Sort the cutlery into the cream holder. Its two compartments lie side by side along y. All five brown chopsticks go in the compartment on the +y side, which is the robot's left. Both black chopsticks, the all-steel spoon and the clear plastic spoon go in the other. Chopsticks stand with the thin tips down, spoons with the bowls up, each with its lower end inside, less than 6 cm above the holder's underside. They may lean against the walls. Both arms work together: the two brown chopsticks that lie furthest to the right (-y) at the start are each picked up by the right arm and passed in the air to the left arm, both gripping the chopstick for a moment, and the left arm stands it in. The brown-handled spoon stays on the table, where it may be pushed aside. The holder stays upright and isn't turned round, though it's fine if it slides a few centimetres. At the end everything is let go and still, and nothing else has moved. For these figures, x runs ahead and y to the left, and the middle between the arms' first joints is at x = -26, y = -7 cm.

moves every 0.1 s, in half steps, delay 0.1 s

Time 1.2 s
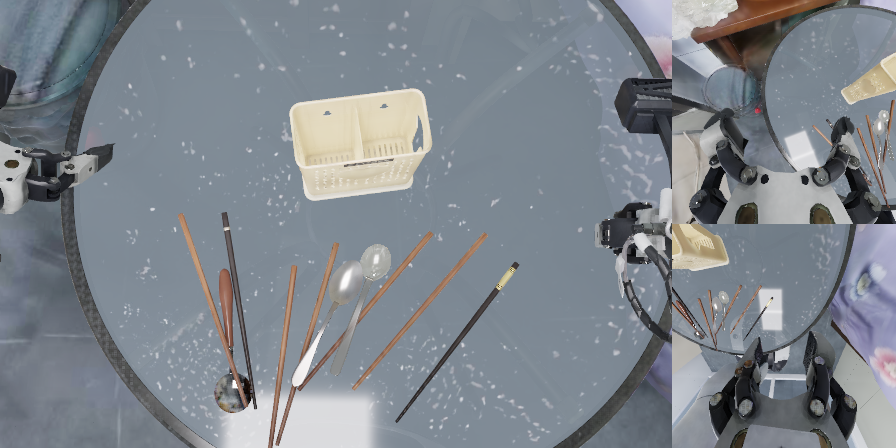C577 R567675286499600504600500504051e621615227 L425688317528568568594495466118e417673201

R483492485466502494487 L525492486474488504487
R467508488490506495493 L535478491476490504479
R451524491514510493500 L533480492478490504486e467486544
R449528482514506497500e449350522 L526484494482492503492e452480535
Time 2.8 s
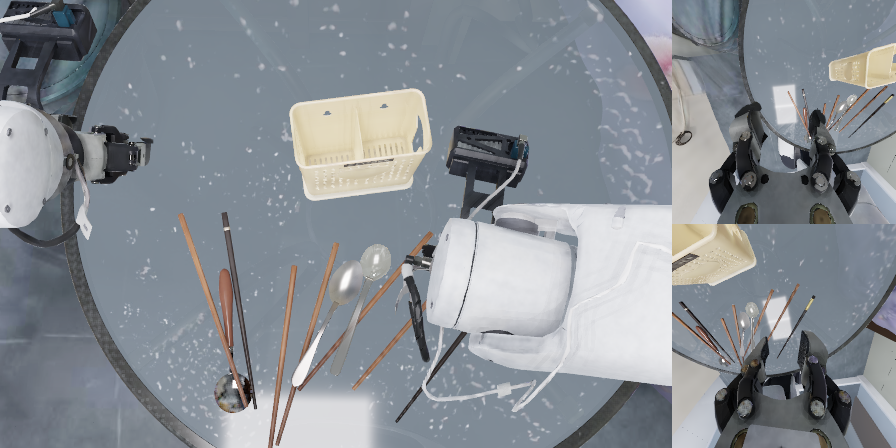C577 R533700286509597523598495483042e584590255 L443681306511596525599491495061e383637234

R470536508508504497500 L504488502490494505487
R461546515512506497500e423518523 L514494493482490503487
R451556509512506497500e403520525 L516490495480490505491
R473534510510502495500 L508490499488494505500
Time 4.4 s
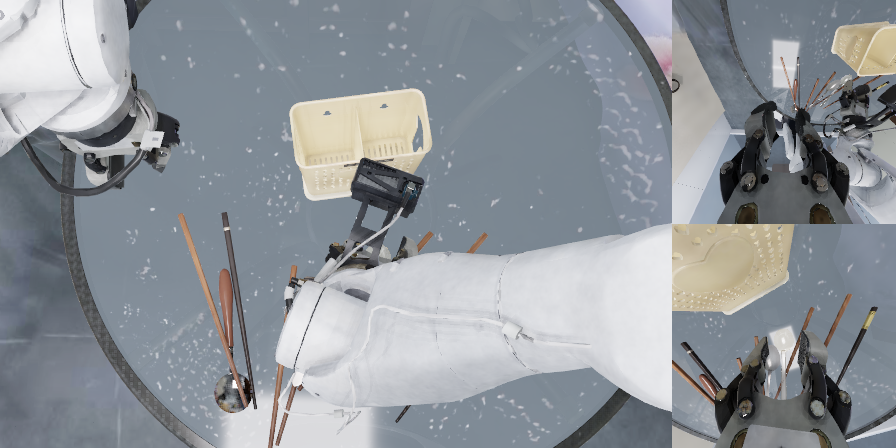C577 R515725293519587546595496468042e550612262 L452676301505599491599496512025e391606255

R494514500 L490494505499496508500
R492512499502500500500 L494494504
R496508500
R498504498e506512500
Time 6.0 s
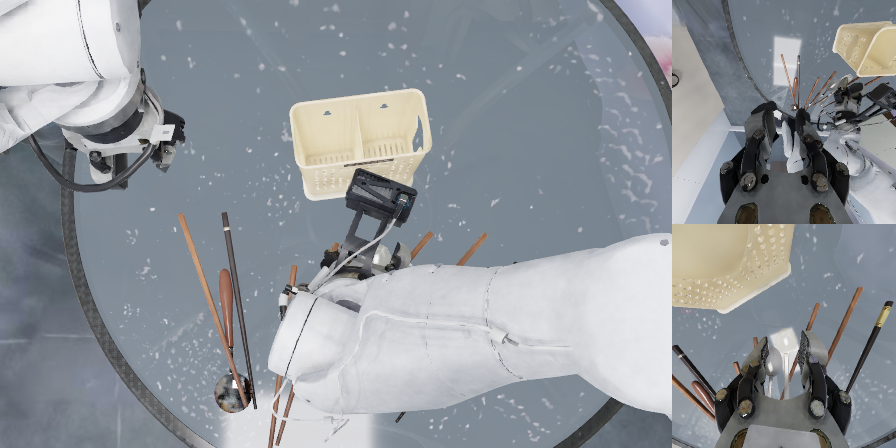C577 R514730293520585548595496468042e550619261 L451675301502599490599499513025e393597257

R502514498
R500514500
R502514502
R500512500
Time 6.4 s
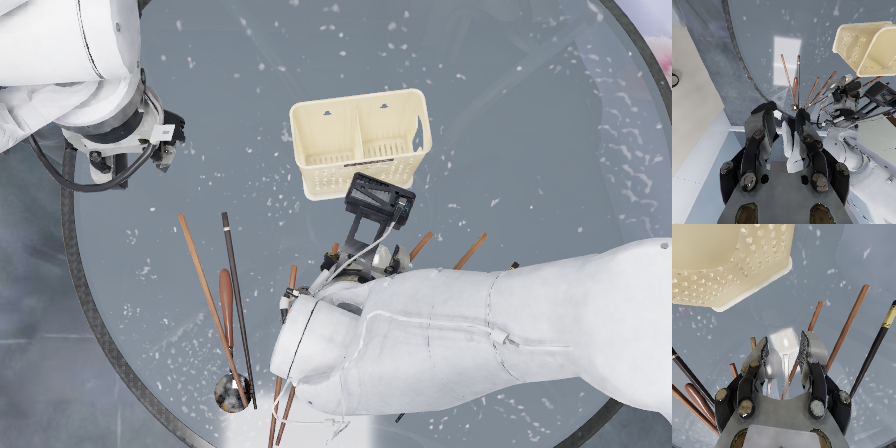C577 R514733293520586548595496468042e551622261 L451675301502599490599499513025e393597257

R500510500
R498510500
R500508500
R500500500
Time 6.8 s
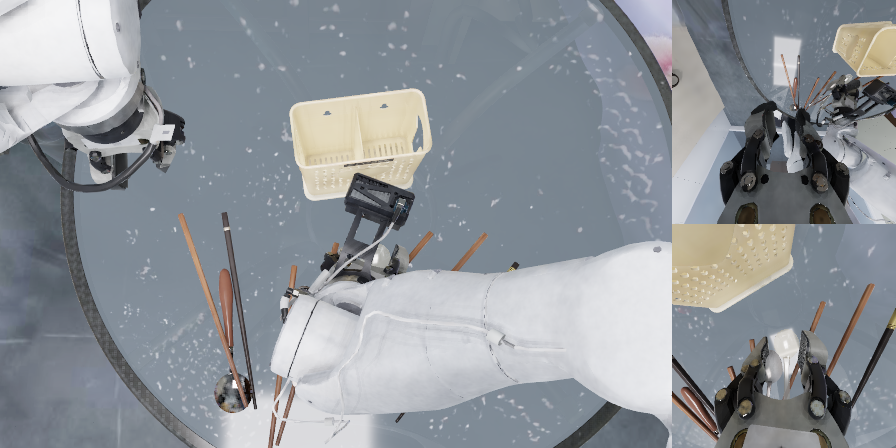C577 R514734293519585549595497468042e550623261 L451675301502599490599499513025e393597257

R500500500
hold
hold
hold
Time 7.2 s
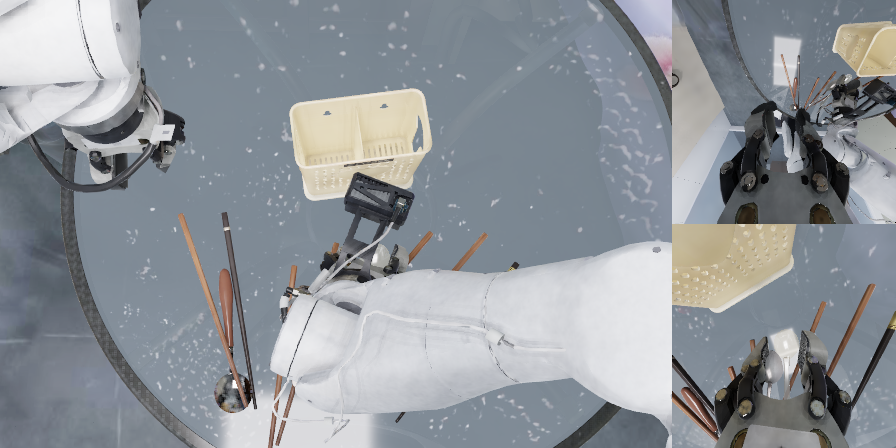C577 R514734293519585548595497468042e550623261 L451675301502599490599499513025e393597257

R500500500500500500460
R500500500500500500460
R500498500500500500467
R500498500502500500467 Le504478500
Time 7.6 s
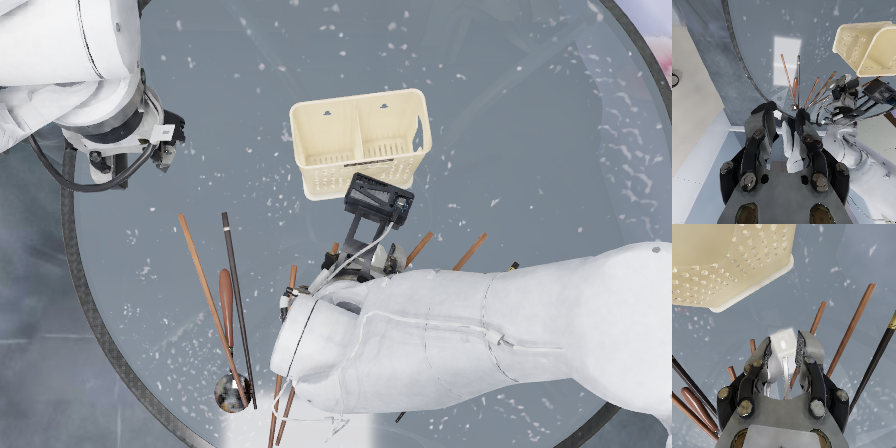C577 R514734293519586548595496468034e550623261 L451675301502599490599499513025e393596257

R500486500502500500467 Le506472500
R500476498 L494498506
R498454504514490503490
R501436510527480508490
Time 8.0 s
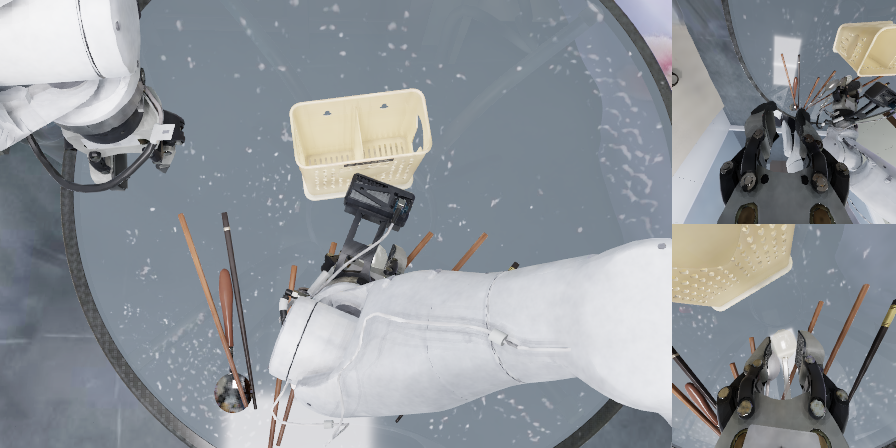C577 R513727294515582555596501473034e553619261 L451675301502599490599499514025e394593257

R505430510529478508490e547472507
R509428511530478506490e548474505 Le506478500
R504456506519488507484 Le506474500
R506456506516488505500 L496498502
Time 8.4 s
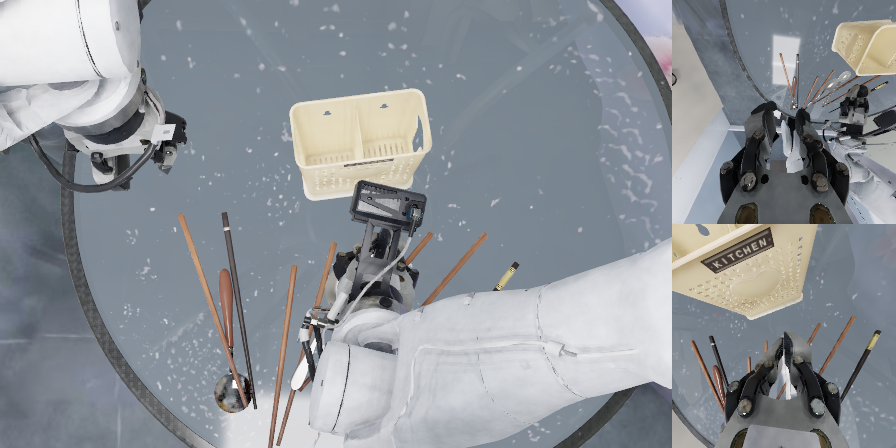C577 R514717296504572569599508485000e559614262 L451675301502599490599499514025e394592257

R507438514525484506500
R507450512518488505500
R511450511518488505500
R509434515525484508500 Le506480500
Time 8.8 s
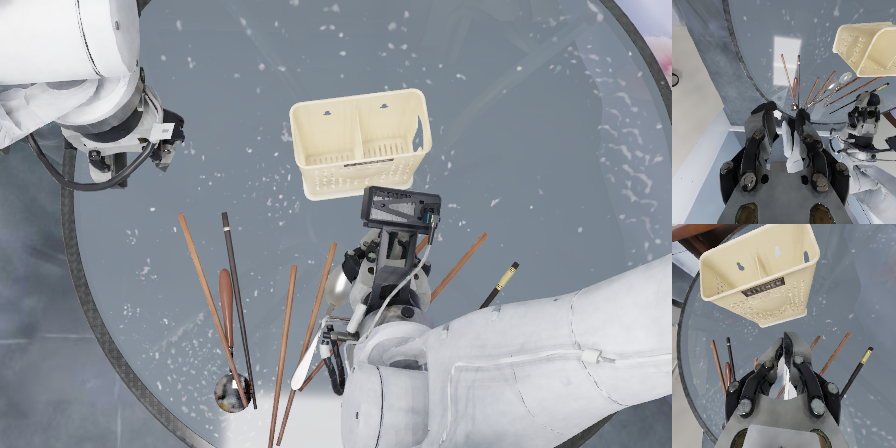C577 R514704300492559580599515499000e563608262 L452675301502599490599499514025e395589257

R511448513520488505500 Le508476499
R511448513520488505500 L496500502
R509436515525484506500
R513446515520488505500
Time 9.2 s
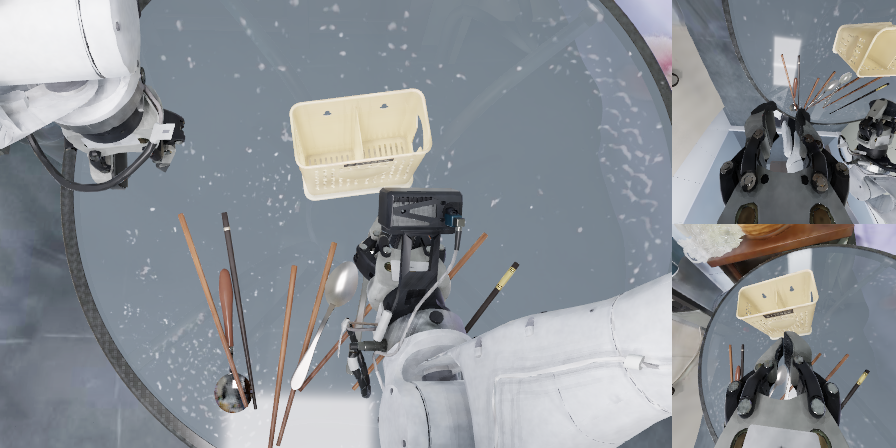C577 R515693303481545587598518512000e568603262 L451675301502599490599499514025e396588257

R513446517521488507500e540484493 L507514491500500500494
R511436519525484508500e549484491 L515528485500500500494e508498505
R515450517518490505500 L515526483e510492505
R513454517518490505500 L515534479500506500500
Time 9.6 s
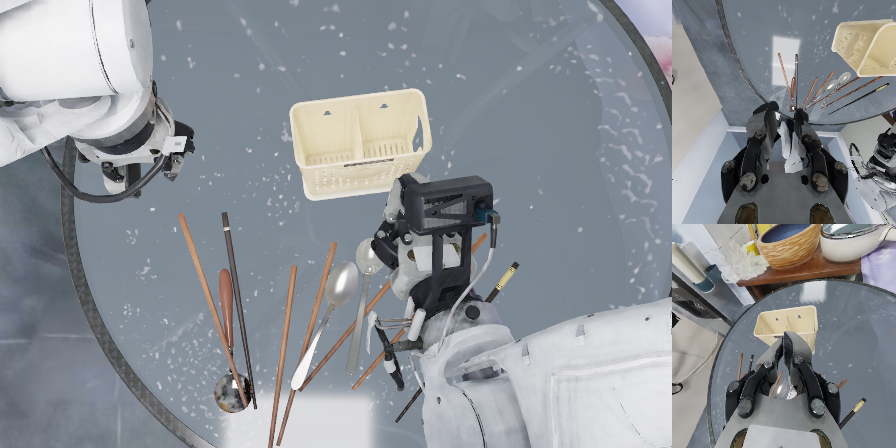C577 R516681307470531590595520525000e575599260 L454680299502600491599499513020e397589258

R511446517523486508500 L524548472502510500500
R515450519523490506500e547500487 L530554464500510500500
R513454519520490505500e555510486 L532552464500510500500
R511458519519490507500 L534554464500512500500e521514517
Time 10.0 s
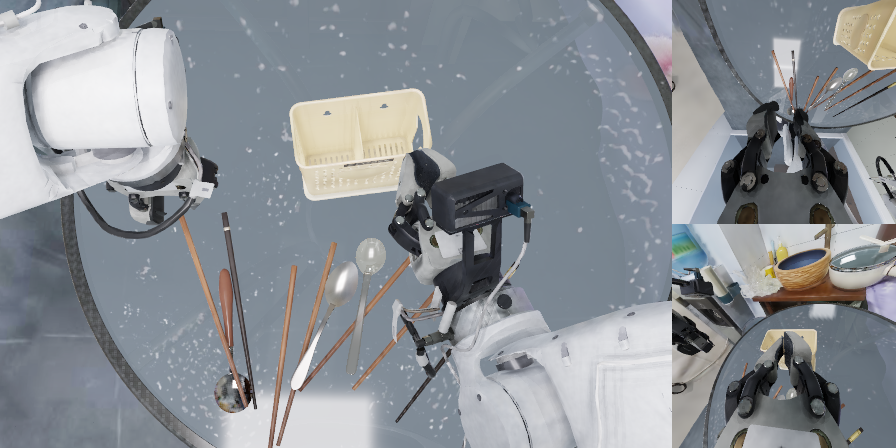C577 R518671311460515590591520537000e581598258 L460690293502600492600499506020e399592260

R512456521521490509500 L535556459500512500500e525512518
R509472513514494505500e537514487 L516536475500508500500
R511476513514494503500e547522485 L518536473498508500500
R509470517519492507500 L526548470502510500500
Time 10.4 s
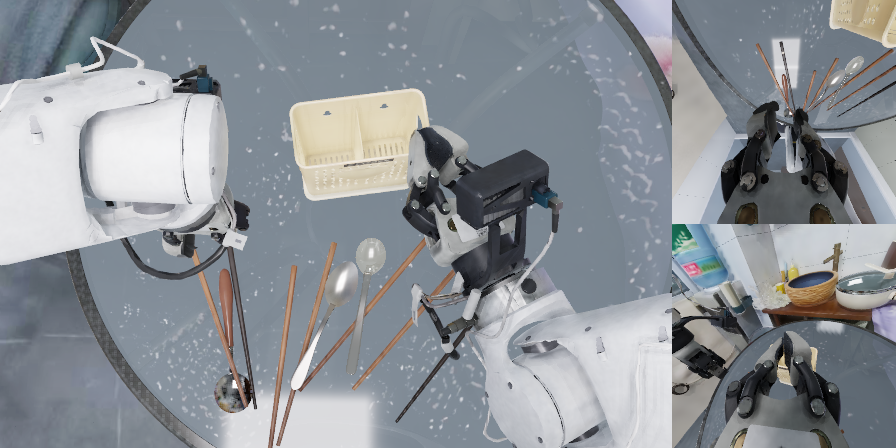C577 R518664314453502588587518546000e588599256 L464699288501600494600499499020e403595264

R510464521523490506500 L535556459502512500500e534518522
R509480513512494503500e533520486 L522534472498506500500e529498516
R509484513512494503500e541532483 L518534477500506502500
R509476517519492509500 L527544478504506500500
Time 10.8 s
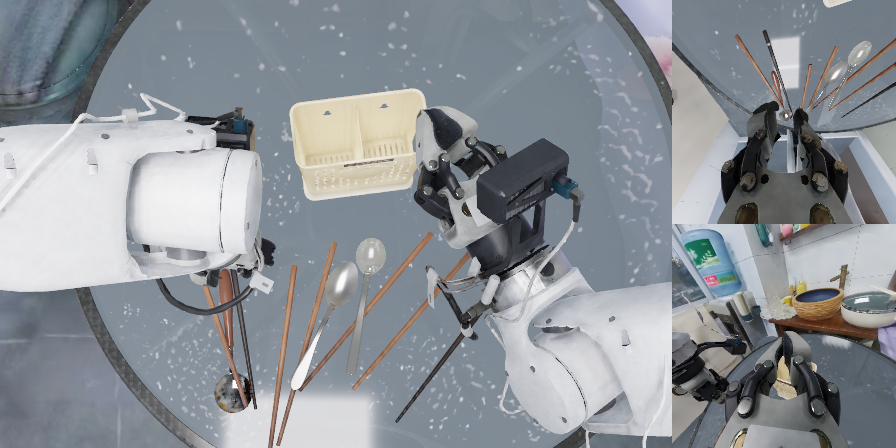C577 R519659317447489584583515554000e593603254 L470707283501600495600499494020e408599267

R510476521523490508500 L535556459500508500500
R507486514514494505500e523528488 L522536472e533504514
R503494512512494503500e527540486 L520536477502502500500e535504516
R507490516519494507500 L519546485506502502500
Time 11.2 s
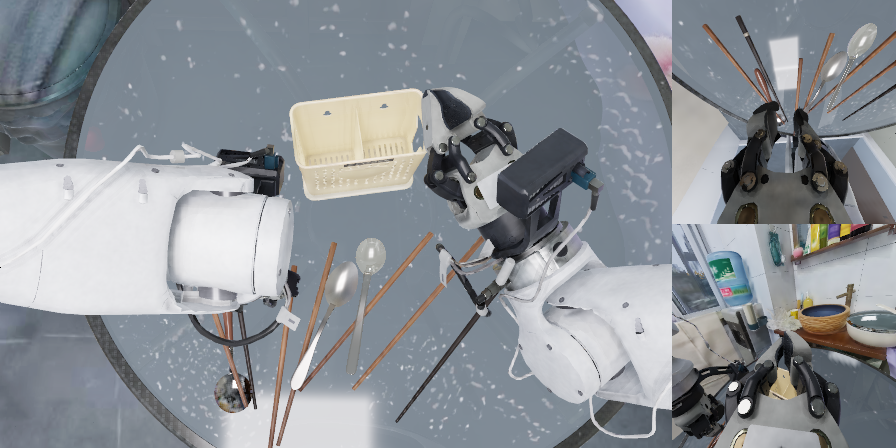C577 R519655320443477579579511560000e596609253 L475716278501600497600499491020e414604269

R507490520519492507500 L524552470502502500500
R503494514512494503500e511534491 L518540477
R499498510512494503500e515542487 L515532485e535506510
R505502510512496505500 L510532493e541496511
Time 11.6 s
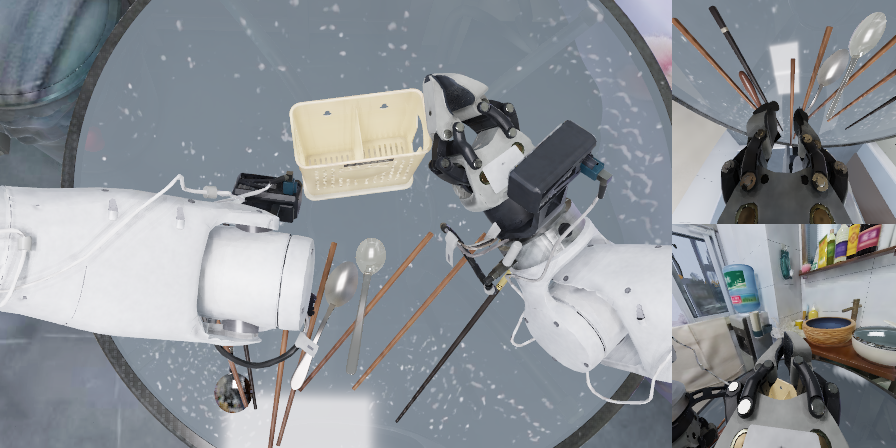C577 R519653322440468573575507565000e597614252 L479723274502600497600498491020e418608271

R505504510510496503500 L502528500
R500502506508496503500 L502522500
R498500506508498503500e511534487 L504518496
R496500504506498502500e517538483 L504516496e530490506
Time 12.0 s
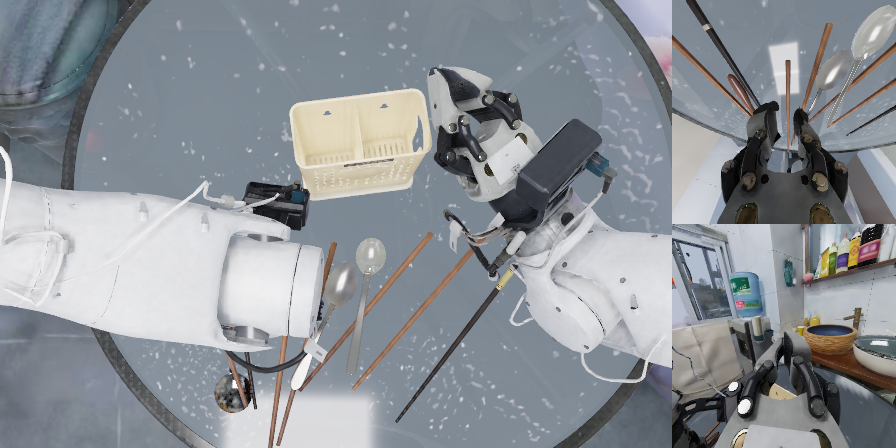C577 R519654323438462568573503568000e597619251 L480728274501600498600499490019e424608272

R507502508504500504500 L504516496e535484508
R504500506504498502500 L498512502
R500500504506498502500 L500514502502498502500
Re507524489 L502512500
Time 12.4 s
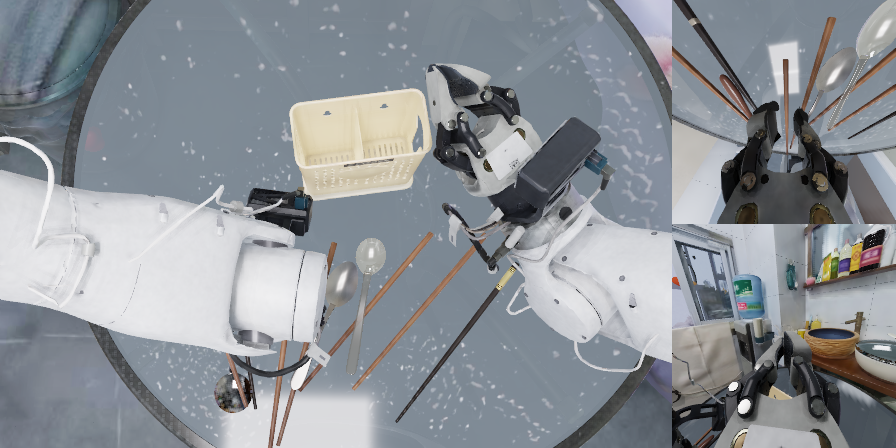C577 R520654325438459567573502569000e599624249 L480731273501600499600499491019e428607273

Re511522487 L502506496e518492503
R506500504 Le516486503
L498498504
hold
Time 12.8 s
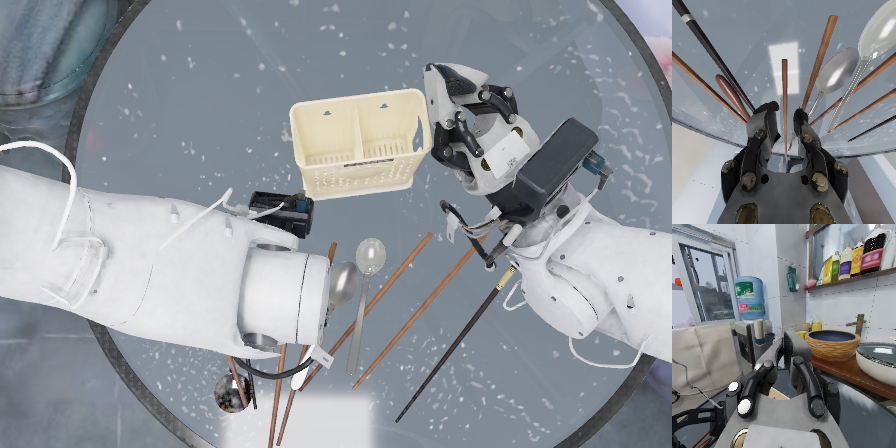C577 R519654325438458566573501569000e599626248 L480731273501600498600499491019e430607273

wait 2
L500510498
L500518496
L498524494
Re509514489 L498522496500502500500
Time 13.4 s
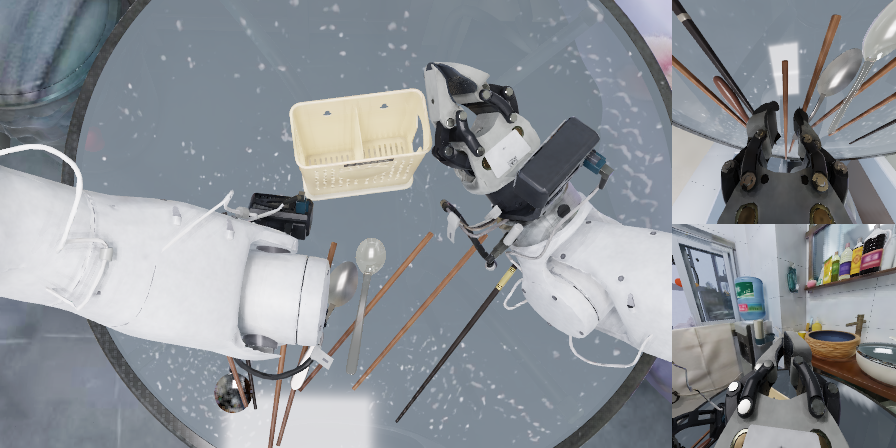C577 R519654325438458566572501569000e600627248 L480734273501600498600499491019e431608273

Re511516487 L500518498e520500503
L500514498e522496502
R501514490486504499517 L498508502
R503528482472510498517 L498506502
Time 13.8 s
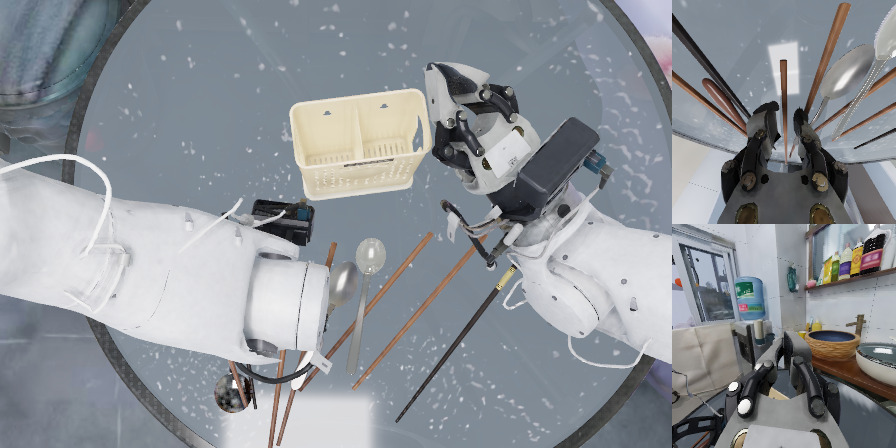C577 R520656324439464571574506567009e603628245 L480737272501600499600499491019e433609274

R502532472466514498512e536502469 L500506500
R502536470464514499500e534506468 L500506498
R504538468464514501500 L500504498500500500480
R502540466464514501500 L500502500500500500480
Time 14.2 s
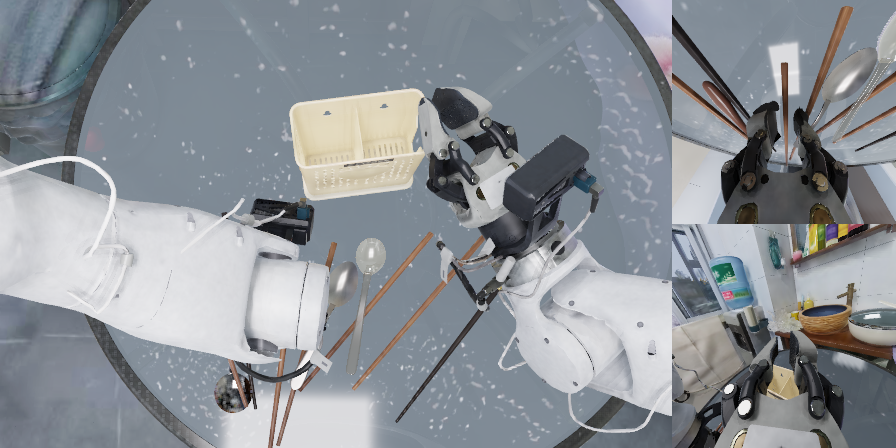C577 R521666318448485584581520554015e608628240 L480737272501600499600499491007e434609274

R499542464464512501500 L500502500500500500491e512492501
R499544462464512499500 L500502498500500500495e512490501
R501548462464514499500 L498488498500502500495
R499548460466514498500 L498476498500500500495
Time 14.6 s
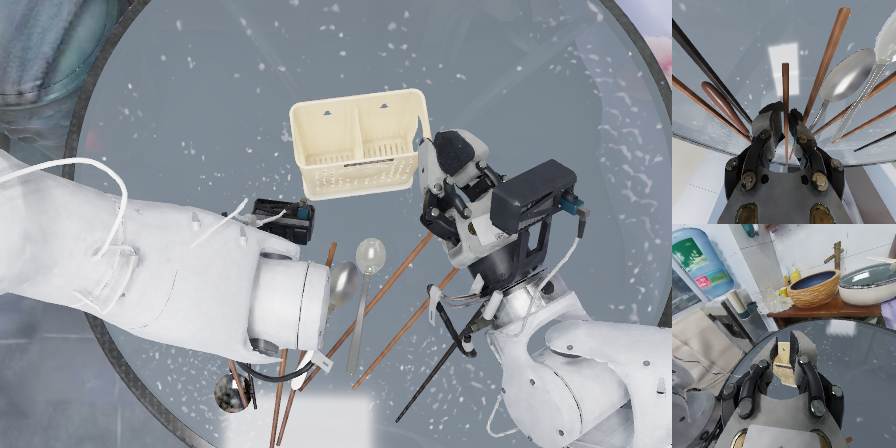C577 R522675311456506590586530541015e611630237 L481737272501600499600499490006e434607274

R499548462466514498500e505526482 L500452506510504495495
R497548462466512498500e503530482 L503434512521508490495
R498530474478508502500 L503450508517506491495
R498524478484508501500 L505450508515504491495
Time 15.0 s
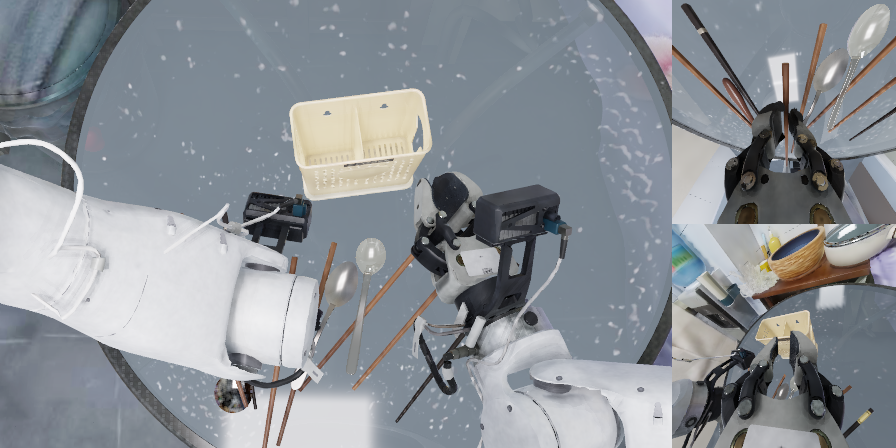C577 R523685304465527590590536524015e611634235 L480726274506599510599495486006e429599273

R502532476480510497500 L505438516519506491495
R496536472476508500500 L507432518521508488495
R494532474478508500500 L507432520521508488495
R496532474478510498500 L508430522521506488495
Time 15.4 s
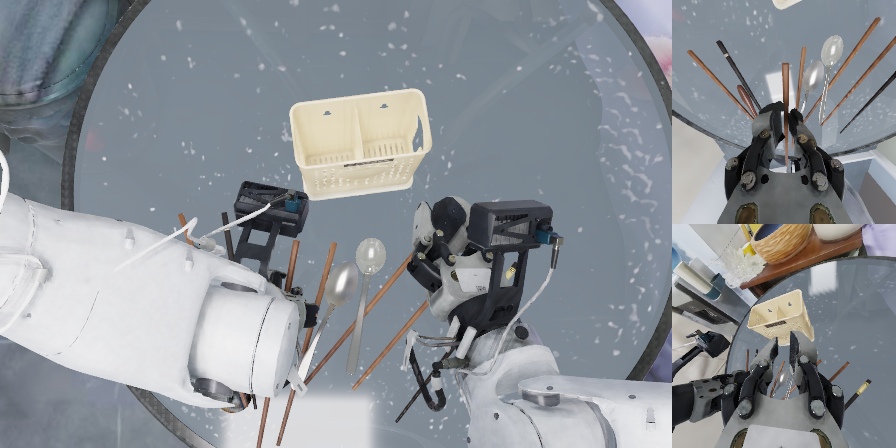C577 R524693298472543586592538511015e610637234 L482713278515596525598490480006e423592271

R496532472478510500500 L508428526521506488495
R493518482486504501500 L505456516512504493495
R495520484486504501500e491500511 L503456518514504495495
R499528480480508499500e487502513 L506442524518506493495
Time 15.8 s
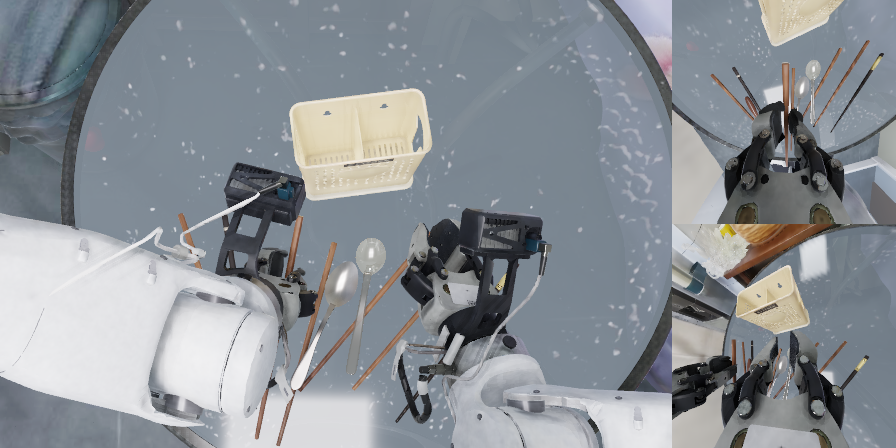C577 R524698294476552582592539502015e609640234 L483704282520592533596487476006e418586268

R496532476478508498500 L506430530521506490495
R495516484488504499500 L503456520514504493495
R495518484488506499500 L503458520512504493495
R499528480480510497500e483500517 L506444526517504491495
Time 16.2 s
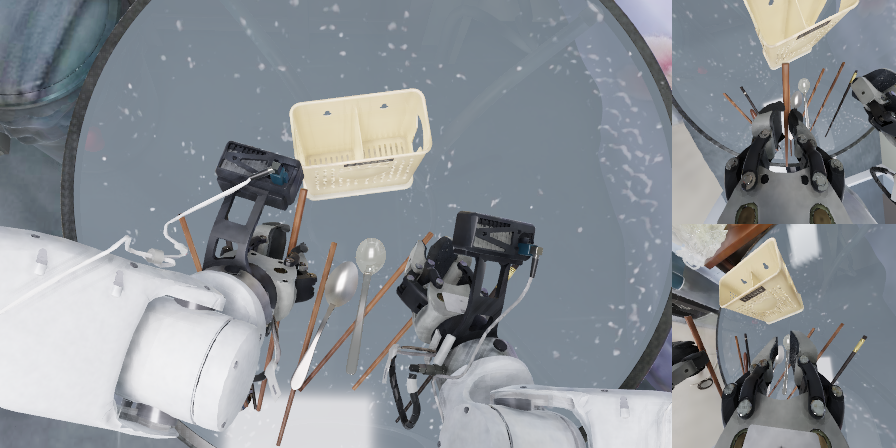C577 R525705289483565574593536490015e606641236 L484692288528585544594485470006e414580265

R494532478478510500500e480496523 L508432533521504488495
R495514492490504499500 L505458520514504493495
R497518488488504499500 L504458524514504493495
R501528482480508497500e483492519 L506446530517504491495
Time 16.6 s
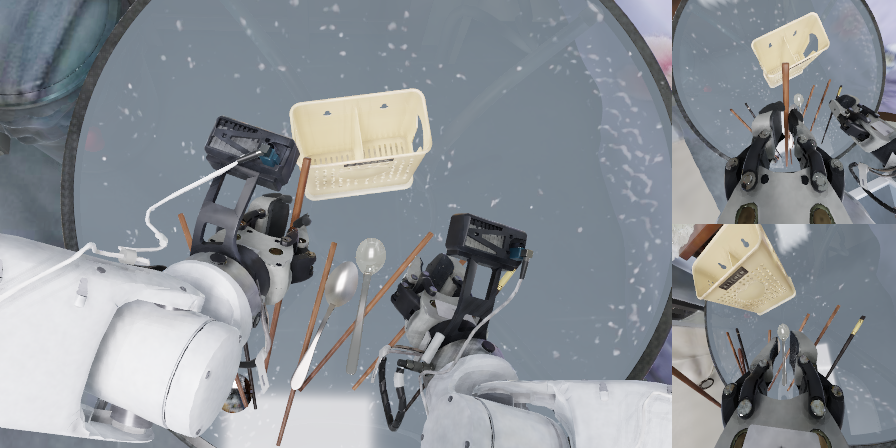C577 R525709286486572568592534482015e604641238 L486684293534579552592483466006e410576261

R499530480478510498500e480490525 L507434538521504490495
R498514494490504499500 L506458522514504493495
R497518492488506499500 L506458524516504493495
R501528484480510497500e480488523 L506446534519504491495
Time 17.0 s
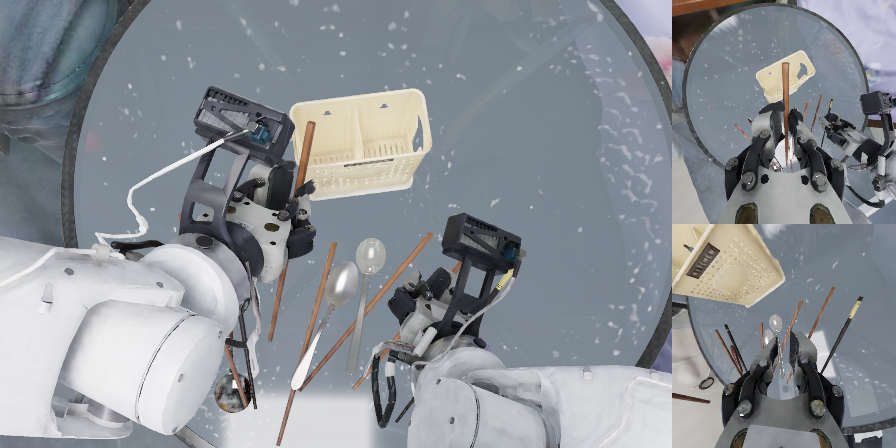C577 R525715282491581559591530472015e601640241 L487673299540570560590482461006e406573258

R497528482478510500500e476482530 L507440538521504488495
R499526488478510498500 L507442540525506488495
R499530486474512496500 L505442544527506488495
R497524488480508497500e478482524 L503454536519504491495e475512490
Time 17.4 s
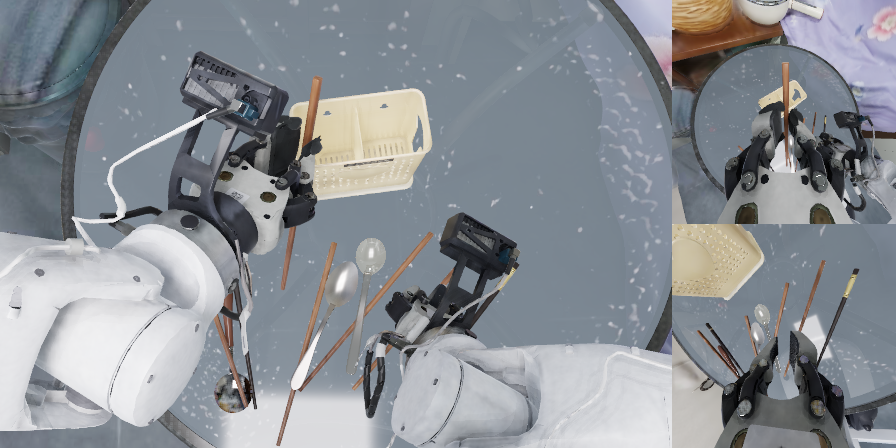C577 R525722277497591541588522458015e596638246 L490660308549553569586482452006e403573255

R497524490480510499500e476474528 L503458536521504488495e476520496
R501524492478510498500 L505460538523504486495
R500520496482508497500 L502472530519502491495
R500518494482508497500e476476524 L500480526519502491495
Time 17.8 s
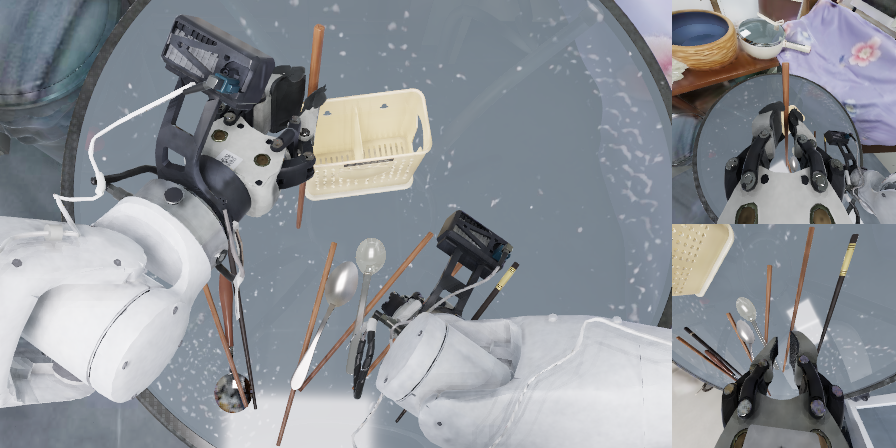C577 R525726274500596529585515450015e592636249 L491652315554538575584483448006e400575255

R498518494480510497500e472468528 L500486524519504491495
R502512502484508497500 L498494522516504493495
R502510502488506499500 L497494518512502493495
R500510498488506499500e479476517 L499498516512502495495
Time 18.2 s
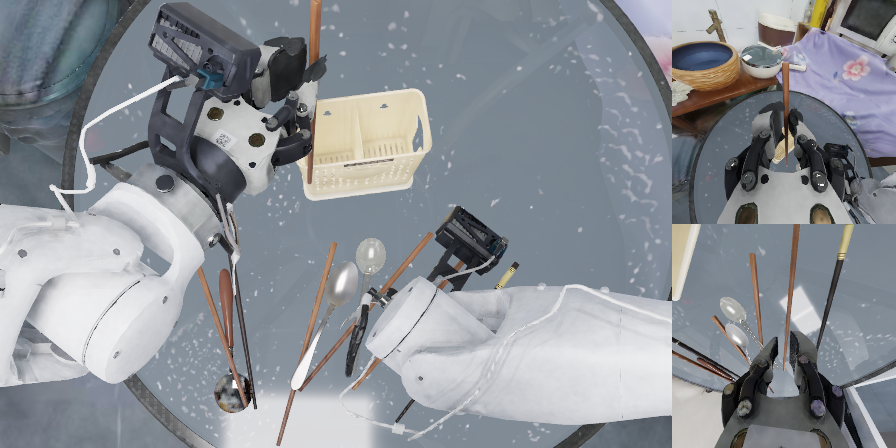C577 R525729272503599516582507443015e588632253 L492649320559525577581485443006e400578257

R498508498488506499500e473468522 L499504514512502495495
R502506504490504497500 L499508514512502495495e497530512
R502508502488504497500 L499508514512502493495e497532510
R502510500486506497500 L497504514512502493495
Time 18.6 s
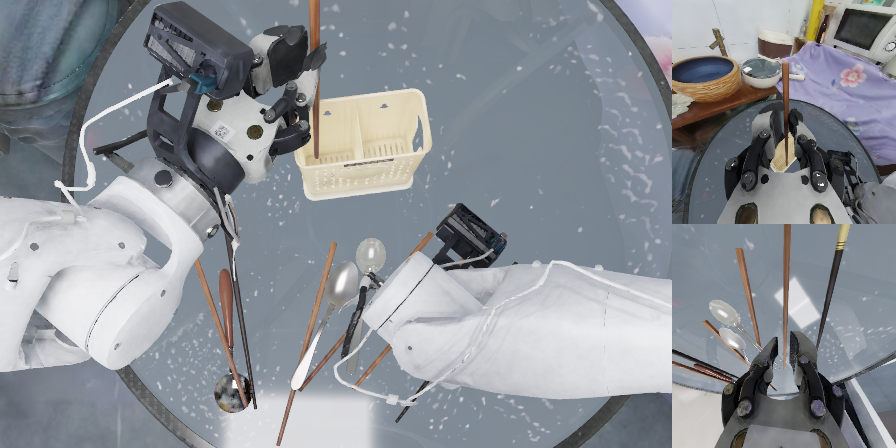C577 R525731271504600504579499438015e584628256 L492649323561514578579487440006e401583259

R500506502492504499500e477472516 L499504508508502495495
Re483472513 L500504504
R504498504
hold
